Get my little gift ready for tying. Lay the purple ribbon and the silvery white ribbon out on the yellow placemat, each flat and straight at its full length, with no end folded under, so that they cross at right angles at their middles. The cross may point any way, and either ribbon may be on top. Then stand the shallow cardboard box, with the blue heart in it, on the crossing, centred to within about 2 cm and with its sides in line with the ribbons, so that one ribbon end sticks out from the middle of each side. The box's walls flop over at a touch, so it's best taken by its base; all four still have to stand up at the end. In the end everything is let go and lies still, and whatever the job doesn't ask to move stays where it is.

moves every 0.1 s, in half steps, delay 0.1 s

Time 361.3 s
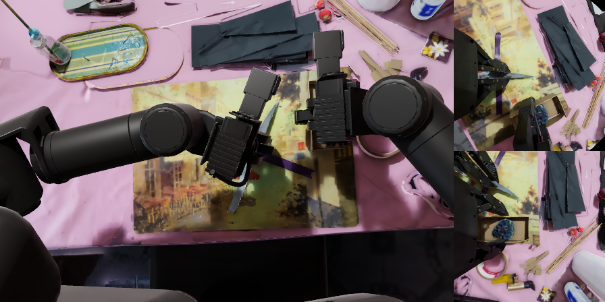C578 R518707292499599515600500503068e565616226 L482708282508598518592500461015e396633259

hold
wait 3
L502504498
L502510500
L500512500
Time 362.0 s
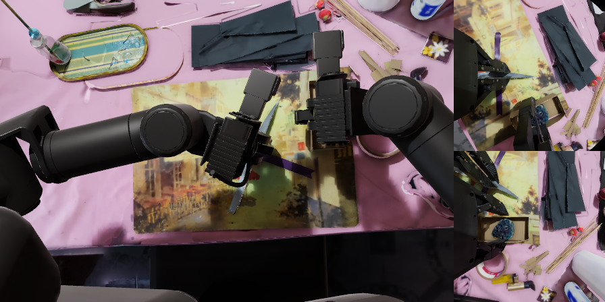C578 R518707292499599515600500503068e565616226 L482708282508598518592499461015e396633259

L498510500e499490514
L498506500500500500521e499490514
L495502507502500502521
L496500504500500502516
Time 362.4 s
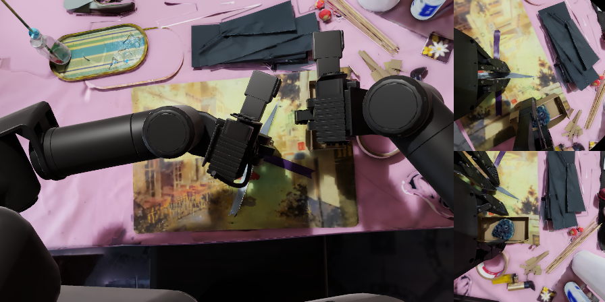C578 R518707292499599515600500503068e565616226 L483710282509598518592499460019e396632260

L498500502500500500506
hold
hold
hold
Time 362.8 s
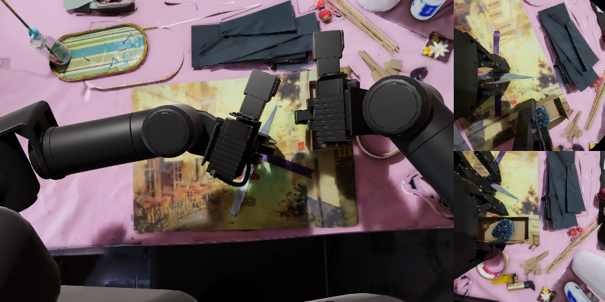C578 R518707292499599515600500503068e565616226 L482710282508598518592499461035e396631261

hold
L494472499
L488444499
L466446503504506498500
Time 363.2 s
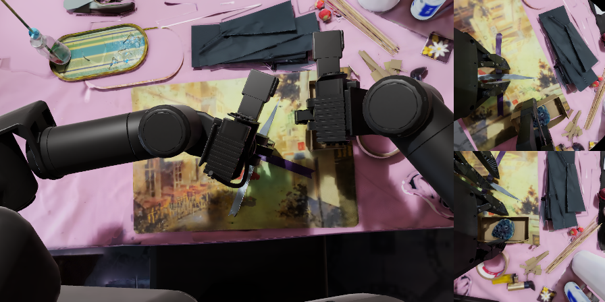C578 R518707292499599515600500503068e565616226 L481708281508598518592500461035e395631261

L444462503508510495500e425478519
L432472502508512495500e415474518
L460480502506508497500
L458484500506508497500
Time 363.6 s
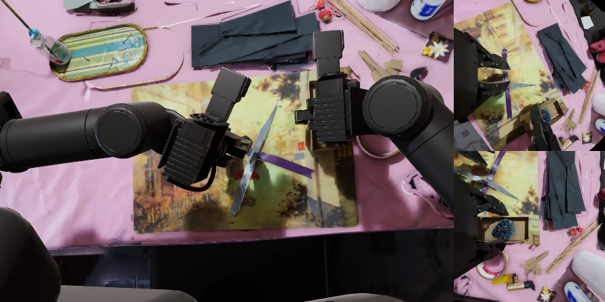C578 R518707292499599515600500503068e565616226 L472699282512597521590499455035e382628263

L444482497506510497500
L428482501506510497500e420466501
L458486500506508497500e448470507
L454484502506508497500
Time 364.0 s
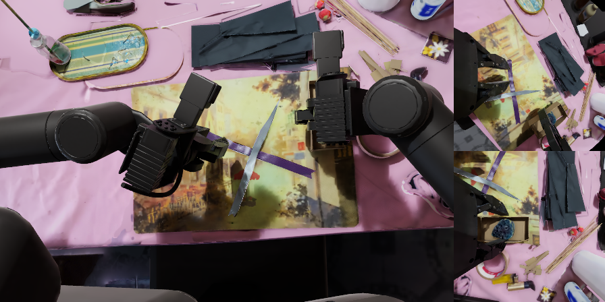C578 R518707292499599515600500503068e565616226 L461696281516596523586498450035e369624263

L444480497506510495500
L426480503508510497500
L456486500504508498500
L456484500506508497500
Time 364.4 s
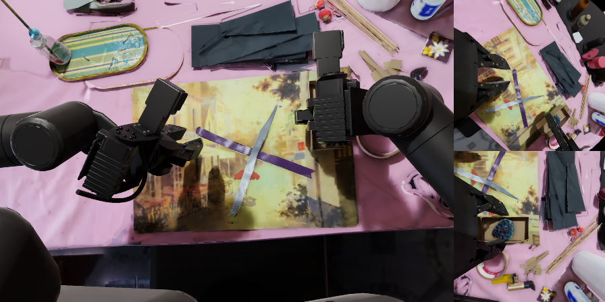C578 R518707292499599515600500503068e565616226 L450693281519594526583499444035e356618261

L448480499508510495500
L440484501506508497500
L452484502504506498500
L462486501504506500500
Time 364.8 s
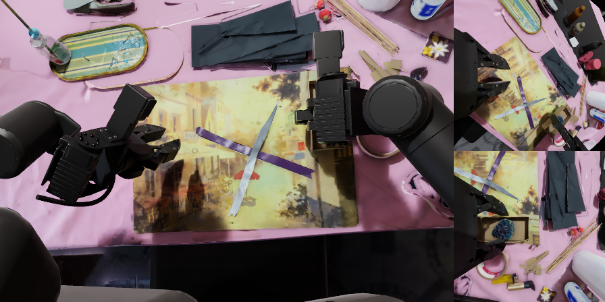C578 R518707292499599515600500503068e565616226 L439689281524593529579499439035e345611256

L470490501504504500500
L476492500502504498500
L480494502
L482494504504502500500
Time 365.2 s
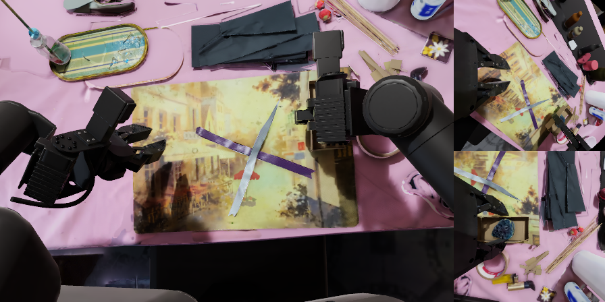C578 R518707292499599515600500503068e565616226 L433688280526592529577499436035e339606252

L486494501
L486496497500502500500
L486496497500504500500
L486494501
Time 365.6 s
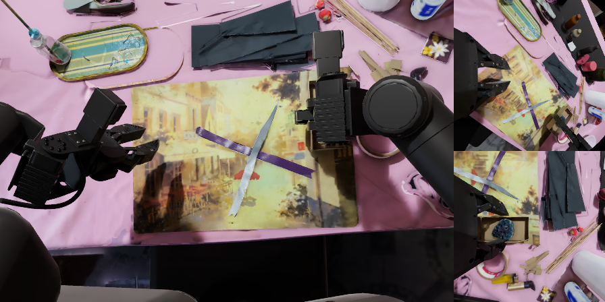C578 R518707292499599515600500503068e565616226 L430687280527592530576499435035e336604250

L494496503
hold
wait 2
R481500492500508500490
R462500481500514500490
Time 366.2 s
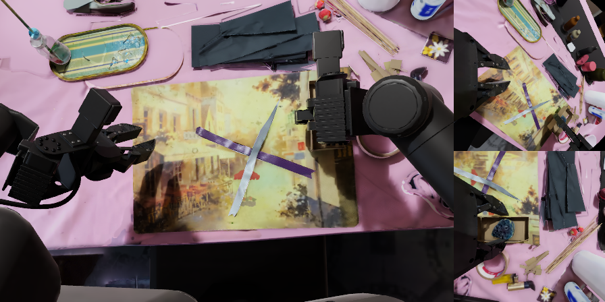C578 R517706292500599515600500501068e564617225 L429686281527592530576500434035e335603250

R439502469498516502490
R433502466498518502490
R447502473498512502490
R447500473498512502490
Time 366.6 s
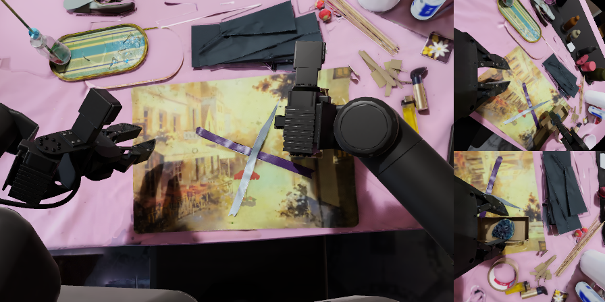C578 R507706288502599515599500489068e559623222 L429686281527592530575500434035e335603250

R441498473500516500490
R445502473500510502490
R445502473500512502490
R441500471500518500490e467526487
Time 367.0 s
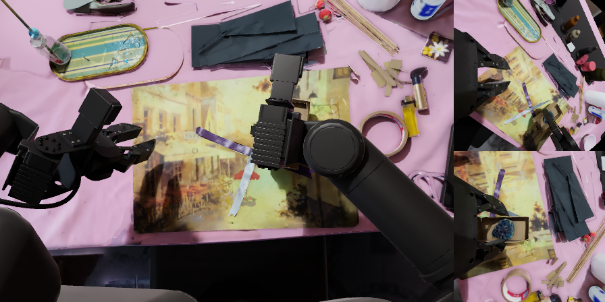C578 R498706283504599515598499479068e553628218 L429686281527592530575500434035e335603250

R443500471498512504490e475518494
R449500474498512502490
R443500475500518500490
R449502474498510502490
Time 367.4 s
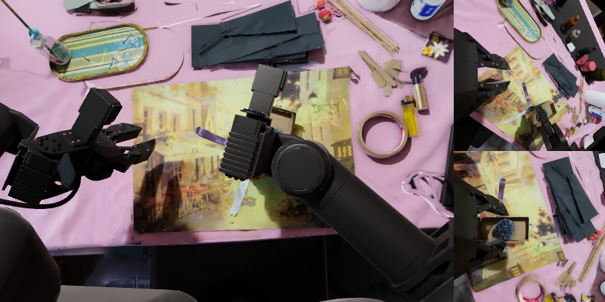C578 R488706279506599515595499468068e547633216 L429686281527592530575500434035e335603250

R470514483498504502490
R483526491500506500490
R485526489
R493518493e505498510
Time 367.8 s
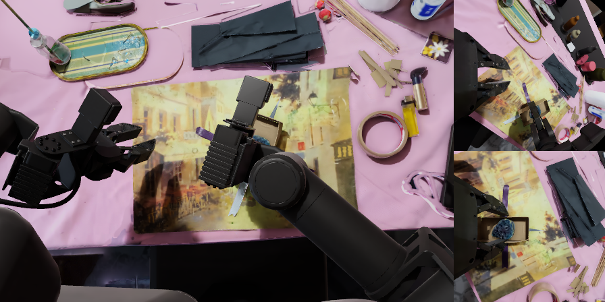C578 R481709276505599514593500463068e542636214 L429686281527592530575500434035e335603250

R500510500e511494513
R502506502
R500502502502500500521
R500502502502500500521
